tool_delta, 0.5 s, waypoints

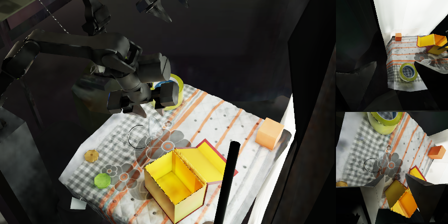R -41 793 683, 33 94 9, 94 -32 -12, 46. L 26 669 972, 62 65 -44, -58 0 -82, 86. Camera 942, 0 75 66, 100 0 0

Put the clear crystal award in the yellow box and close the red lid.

R519475521513509488530 L500500500
